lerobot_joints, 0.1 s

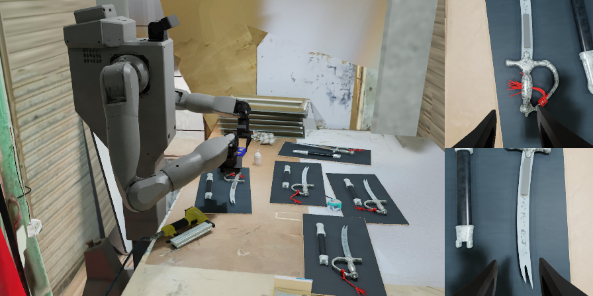R joints -9 -25 38 114 38 -43 83, 389 29 138, -3 50 -87, 100 5 -1, 38. L joints -6 54 -7 -109 -6 14 80, 422 309 156, -1 -52 -85, -100 3 -1, 39. Camera 540 -1752 914, -10 93 -34, 99 11 0
{"right_j1.pos": -9.1, "right_j2.pos": -24.5, "right_j3.pos": 37.5, "right_j4.pos": 114.3, "right_j5.pos": 37.6, "right_j6.pos": -42.9, "right_j7.pos": 82.7, "right_grip.pos": 43, "left_j1.pos": -6.3, "left_j2.pos": 54.3, "left_j3.pos": -6.9, "left_j4.pos": -108.7, "left_j5.pos": -6.0, "left_j6.pos": 14.1, "left_j7.pos": 79.8, "left_grip.pos": 43}

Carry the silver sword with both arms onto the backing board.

{"right_j1.pos": -8.7, "right_j2.pos": -24.5, "right_j3.pos": 37.2, "right_j4.pos": 114.7, "right_j5.pos": 37.9, "right_j6.pos": -43.0, "right_j7.pos": 81.9, "right_grip.pos": 44, "left_j1.pos": -6.3, "left_j2.pos": 54.3, "left_j3.pos": -6.9, "left_j4.pos": -108.7, "left_j5.pos": -6.0, "left_j6.pos": 14.1, "left_j7.pos": 79.9, "left_grip.pos": 45}
